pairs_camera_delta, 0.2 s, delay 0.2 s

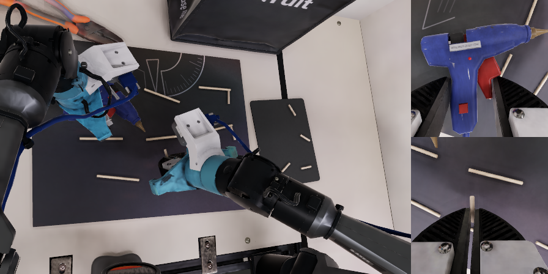R -64 47 706, -54 -6 84, 80 -34 49, 3. L -201 -51 661, -5 19 98, 54 83 -13, 45. Camera 720, 43 -19 -88

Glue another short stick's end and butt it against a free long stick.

R: position x=+39 y=+52 z=+26 rotation rx=-18.1 ry=+6.6 rz=+7.4 grip=-3 | L: position x=+0 y=+0 z=+0 grip=-45
